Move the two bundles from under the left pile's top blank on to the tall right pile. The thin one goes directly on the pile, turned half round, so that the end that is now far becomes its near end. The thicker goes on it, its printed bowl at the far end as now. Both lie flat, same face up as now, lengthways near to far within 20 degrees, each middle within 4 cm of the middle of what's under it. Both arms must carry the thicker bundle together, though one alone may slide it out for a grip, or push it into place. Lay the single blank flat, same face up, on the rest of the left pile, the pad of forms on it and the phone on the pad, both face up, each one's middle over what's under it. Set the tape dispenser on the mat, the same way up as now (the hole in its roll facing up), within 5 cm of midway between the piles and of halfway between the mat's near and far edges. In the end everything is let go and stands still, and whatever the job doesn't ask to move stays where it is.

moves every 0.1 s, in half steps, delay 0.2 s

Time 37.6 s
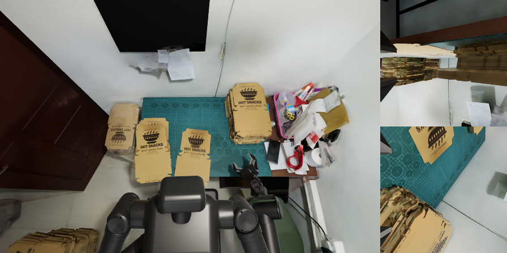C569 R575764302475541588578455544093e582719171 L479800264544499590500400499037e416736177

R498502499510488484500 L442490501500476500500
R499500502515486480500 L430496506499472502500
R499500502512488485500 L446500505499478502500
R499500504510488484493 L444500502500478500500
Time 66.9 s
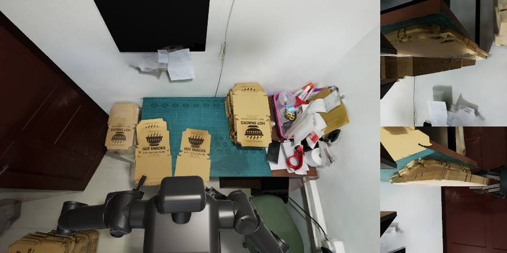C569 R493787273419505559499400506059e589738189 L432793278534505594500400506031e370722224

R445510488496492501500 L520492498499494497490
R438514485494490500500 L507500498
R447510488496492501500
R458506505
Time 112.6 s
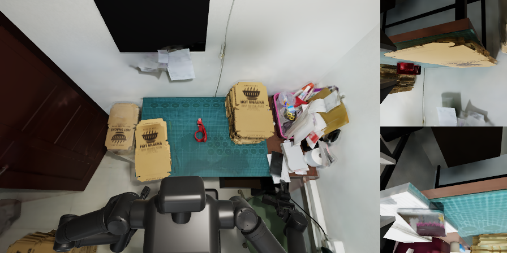C569 R646810266522555581514417553069e600713181 L437794261538513591503401512040e372719211

R503498510530498491492
R503502510530500493490
R503502510528500493493
R500504506516500497500
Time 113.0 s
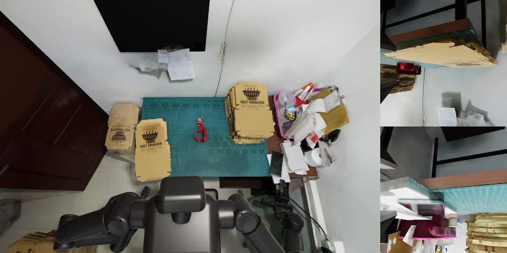C569 R647808269523533591508406532056e599721184 L437794261538513591503401512040e372719211

R501506504516500497494
R502502507525500494495
R502508507518500498500
R502508507516500497495
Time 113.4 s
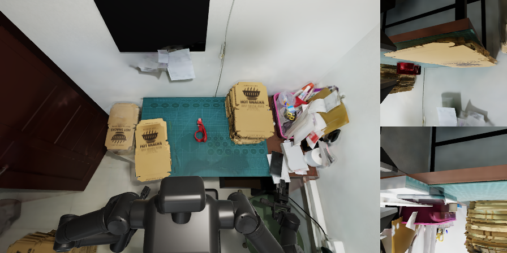C569 R647808270524514596503401514047e598730189 L437794261538513591503401512040e372719211

R502504507523500493500
R499506508518500496500
R500506506506500500460
R499504502500500500460
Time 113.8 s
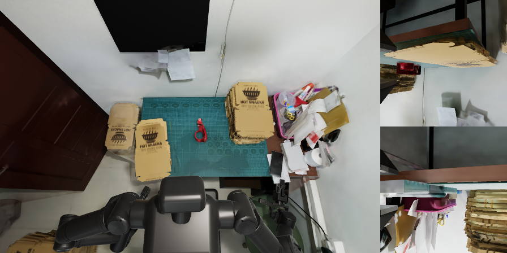C569 R648808272524500597500400500043e597736196 L437794261538513591503401512040e372719211

R500502500500500500471
R500500500500500500487
R500500500500500500487
R500500500500500500487
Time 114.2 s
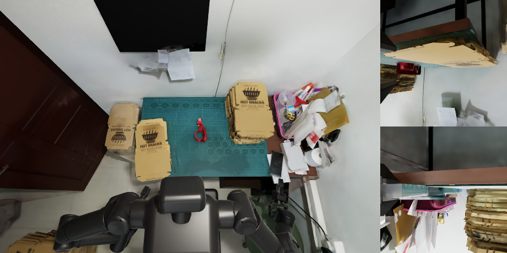C569 R648809272524500597500400500014e597737196 L437794261538513591503401512040e372719211

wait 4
R499476497503500499490
R498452495504500499490
R479446495506496500490
R457456496504490499490
R439472498502488501490
R433480498502488501490
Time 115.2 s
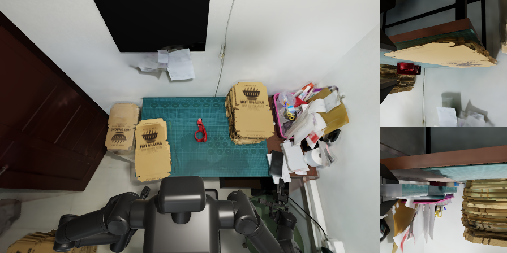C569 R642801271520498598500400498014e596732190 L437794261538513591503401512040e372719211

R432484500502488501490
R432486500500488500490
R430488499500486500490
R429488499502486501490
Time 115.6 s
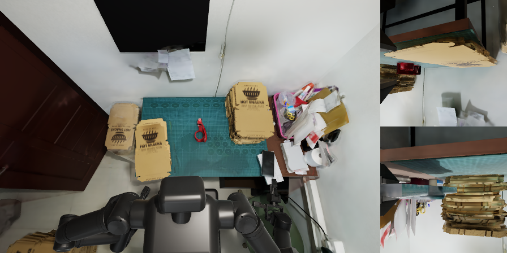C569 R628798271511498599500400498014e594728184 L437794261538513591503401512040e372719211

R430486499502486501490
R428486501502486501490
R429488499502488501490
R429488499502488501490
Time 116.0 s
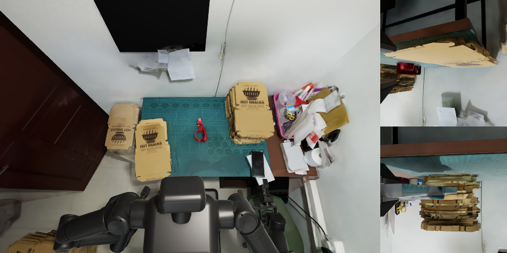C569 R615797271501498600500400498015e592725180 L437794261538513591503401512040e372719211

R428486501502486501490
R428486501502486501490
R428488501501486503490e480494485
R428488501501486503490e480496485
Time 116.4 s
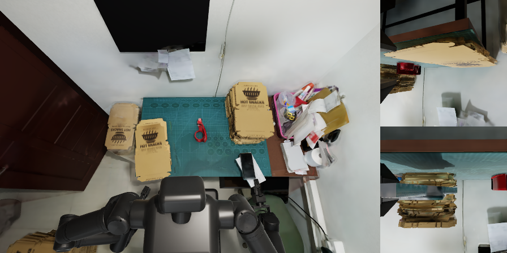C569 R600795271491498600500400498015e590722177 L437794261538513591503401512040e372719211

R431486504502488501490
R430486506502488501490
R428488507502486501490
R432488508502486501490
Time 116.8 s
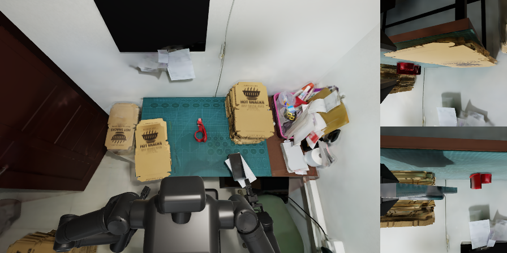C569 R586793271481498598501400498014e587721174 L437794261538513591503401512040e372719211

R430488512502486501490
R428488513502486501490
R430488514501486503490
R430488518501484503490
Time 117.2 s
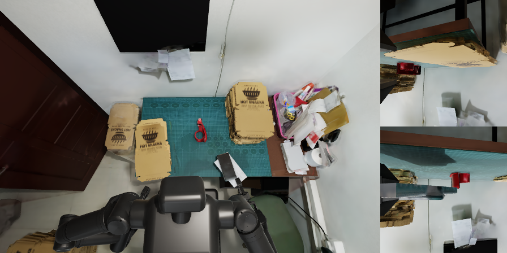C569 R569792273469498595500400498014e586721174 L437794261538513591503401512040e372719211

R430488520502484501490
R432488521502484501490
R431488523502484501490
R430488527504482501490
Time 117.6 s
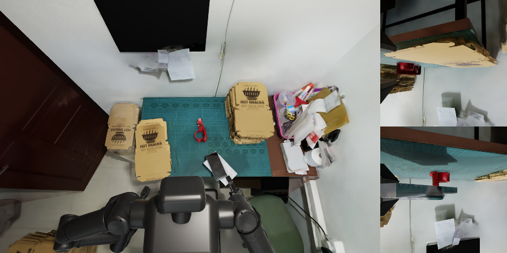C569 R557791276460499592500400499014e585723175 L437794261538513591503401512040e372719211

R429488528503482503490
R433490530501484503490
R430488531502484501490
R430488531504482501490
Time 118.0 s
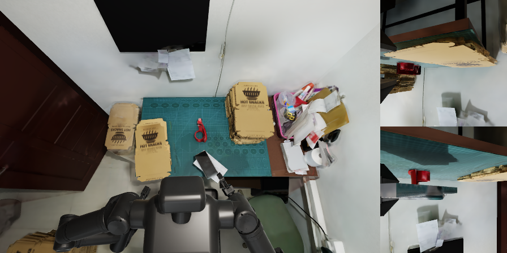C569 R543790280449500586500400500014e586727178 L437794261538513591503401512040e372719211

R430486531503482503490
R432488532502482501490
R430486531504482501490
R430486531503482503490
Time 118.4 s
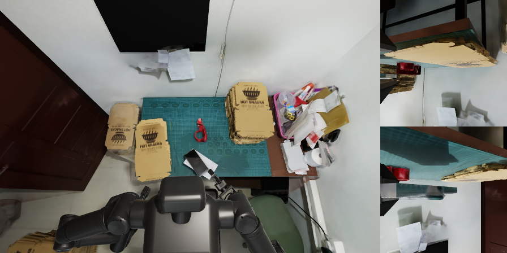C569 R528790286438501578500400500014e586735184 L437794261538513591503401512040e372719211

R430488531501482503490
R432490532502482501490
R432488532504484501490
R432488532503484503490
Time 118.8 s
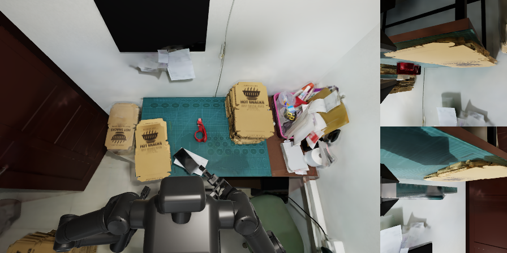C569 R515789291429501570500400501014e586741190 L437794261538513591503401512040e372719211

R432488532501482503490
R431488534502482501490
R431486534503484503490
R430486531503484503490
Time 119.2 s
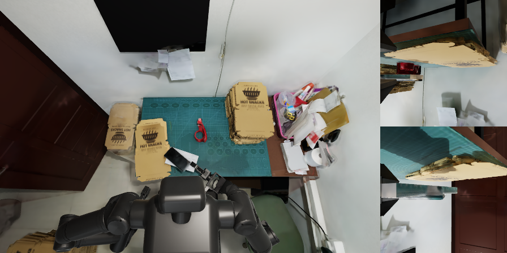C569 R502789297421501561499400501014e584749200 L437794261538513591503401512040e372719211

R430490531502482501490
R430490531502482501490
R442490529501486503490
R447494524502490501490
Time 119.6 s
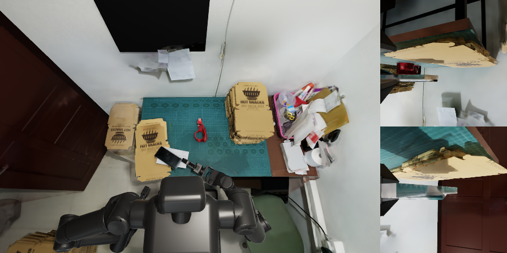C569 R488789302414502550498400500014e579756211 L437794261538513591503401512040e372719211

R453502520501490498490
R461500514500492500490
R473504512501496498490
R479510506501498496490
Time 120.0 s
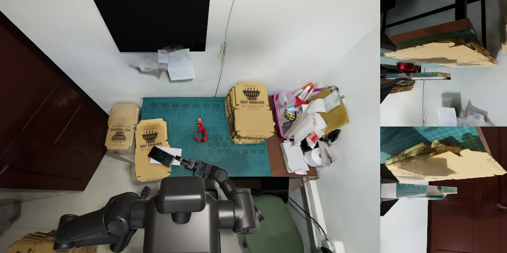C569 R477790307410504543496400500014e574761220 L437794261538513591503401512040e372719211

R482510504499498496490
R486502504e503500516
R490500505e508500513
R491504501501500498490
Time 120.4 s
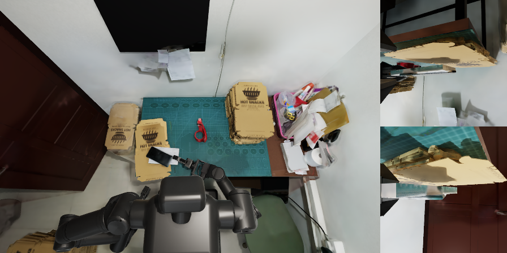C569 R474793307410508542492400501014e572762223 L437794261538513591503401512040e372719211

R491504501
R491498501
R491500501502500501490
R492500504
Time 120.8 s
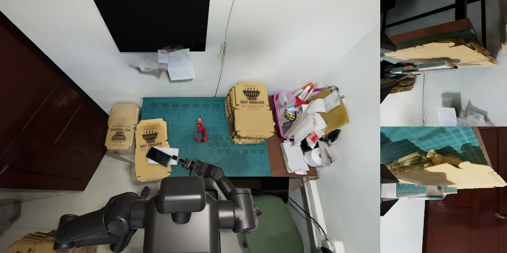C569 R473796307410510542490401501014e573762224 L437794261538513591503401512040e372719211

R492498504500500500490
R492494504e505500510
R495494502e506500508
R497494501
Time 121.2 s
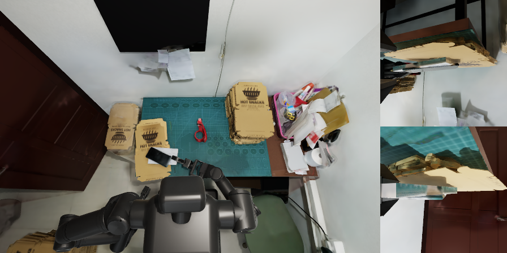C569 R472797307410511542489401501014e572762225 L437794261538513591503401512040e372719211

R497494501
R497494501
R497494501
R497494501
R497496501
R498496499
hold
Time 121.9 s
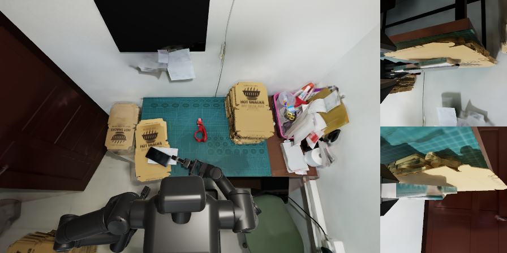C569 R472797308410511542489401501014e573762225 L437794261538513591503401512040e372719211

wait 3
R500500500500500500540
R500500500500500500540
R500504500501500498540
R502506501501500498525
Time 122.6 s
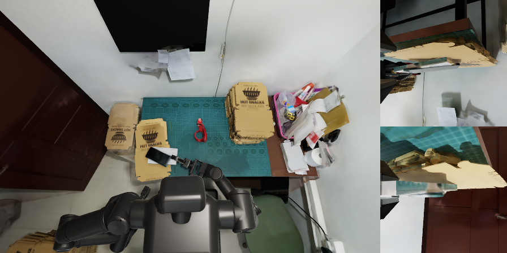C569 R472796308410509542490400501041e573762225 L437794261538513591503401512040e372719211

R502504501501500498512
R502504501499500497505
hold
hold
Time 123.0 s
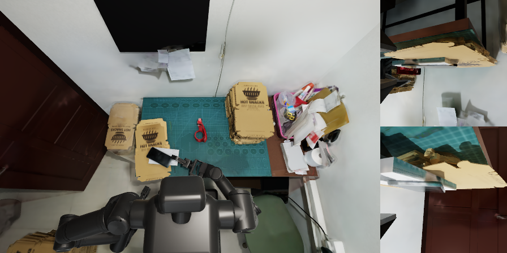C569 R472796308410510542489401501066e573762225 L437794261538513591503401512040e372719211

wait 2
R500506500496500494500
R499512502489500488500
R499514502488502485500
R497514501488502485500
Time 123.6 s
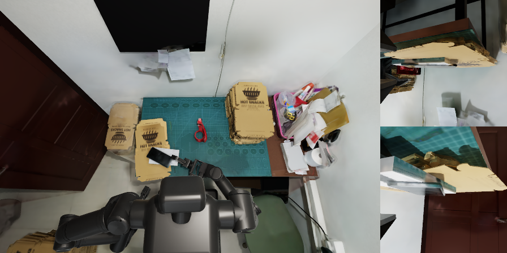C569 R472797307410514541486401503066e573762225 L437794261538513591503401512040e372719211

R521508488492500491500
R546502478
R560502472
R557496471
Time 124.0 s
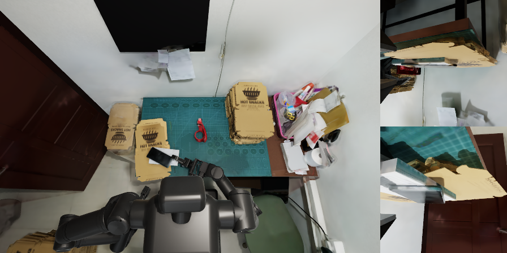C569 R476799306412524541478403509066e576760223 L437794261538513591503401512040e372719211

R555468470
R551444469
R548428470
R548424470
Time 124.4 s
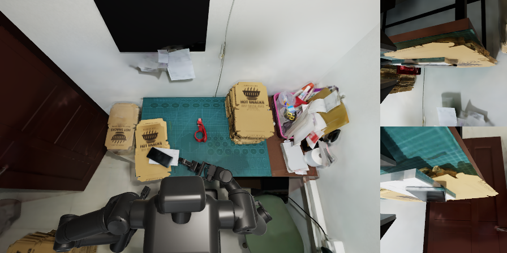C569 R486793301412524541478403510066e584756218 L437794261538513591503401512040e372719211

R530456481
R511492493
R501504498
R503504499
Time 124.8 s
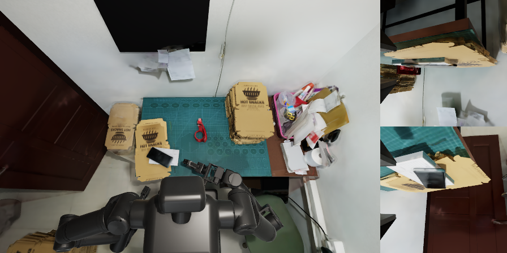C569 R493781297412524540478403509066e593749212 L437794261538513591503401512040e372719211

R503504499
R502504501
hold
hold
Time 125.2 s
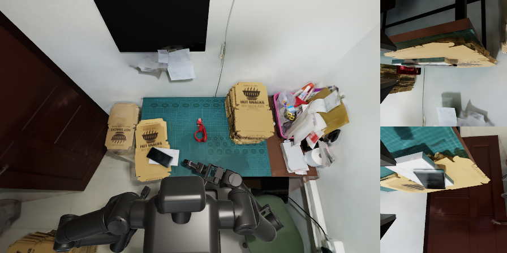C569 R493781297412524540478403509066e593749212 L437794261538513591503401512040e372719211

hold
hold
hold
hold
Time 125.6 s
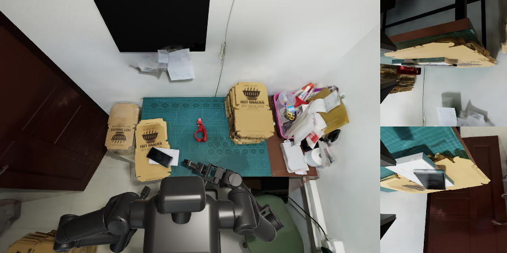C569 R493782297412524540478403510066e593749212 L437794261538513591503401512040e372719211

hold
hold
hold
hold
